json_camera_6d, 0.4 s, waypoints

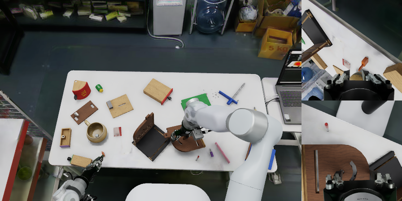R 140 206 1308, -19 53 83, -93 18 -32, 65. L -254 287 1286, 29 -43 85, -76 43 48, 30. Camera 1338, -2 -46 -89
{"right": {"position": [0.140, 0.206, 1.308], "rotation": [0.319, 0.830, -0.458, -0.929, 0.177, -0.325], "gripper": 0.065}, "left": {"position": [-0.254, 0.287, 1.286], "rotation": [0.577, 0.791, 0.203, -0.763, 0.433, 0.480], "gripper": 0.030}}

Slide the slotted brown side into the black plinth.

{"right": {"position": [0.130, 0.201, 1.307], "rotation": [0.228, 0.849, -0.478, -0.949, 0.083, -0.305], "gripper": 0.024}, "left": {"position": [-0.204, 0.291, 1.294], "rotation": [0.625, 0.768, 0.142, -0.696, 0.465, 0.548], "gripper": 0.030}}
